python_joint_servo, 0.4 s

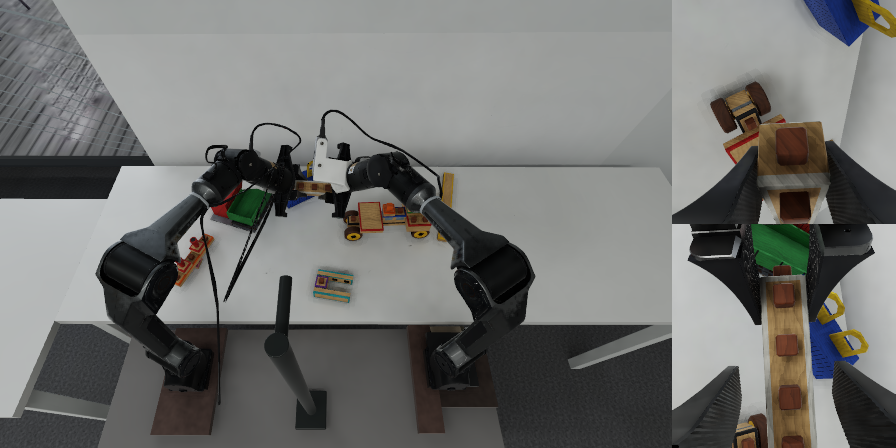R joints 32 93 -81 21 44 -73, 350 -17 244, 41 54 -73, 89 -7 45, 52. L joints -26 96 -84 -21 49 -100, 370 44 213, 38 -47 -80, 89 -5 46, 31. Camera -175 -37 889, 54 0 -84, 0 -100 0
right.servo_j([0.566, 1.630, -1.422, 0.370, 0.772, -1.278])
right.gripper.move(0.052)
left.servo_j([-0.447, 1.670, -1.471, -0.364, 0.860, -1.738])
left.gripper.move(0.031)

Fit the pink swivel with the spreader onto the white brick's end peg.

right.servo_j([0.585, 1.699, -1.447, 0.376, 0.721, -1.294])
left.gripper.move(0.000)
